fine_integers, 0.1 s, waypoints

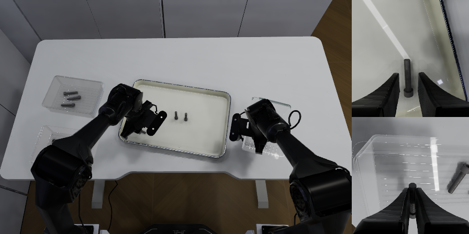R 307 -277 52, 7 -29 -96, 97 -21 13, 6. L 346 129 38, 3 0 -100, -85 53 -2, 21. Camera -14 -14 869, 44 2 -90, 1 -100 -2
30749,-27672,5157,22476,17766,-1830,648,34645,12903,3780,-15126,27236,-207,2082

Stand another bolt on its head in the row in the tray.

32885,-22884,10515,23024,15008,7154,0,34493,12046,4078,-13509,24512,1227,2194
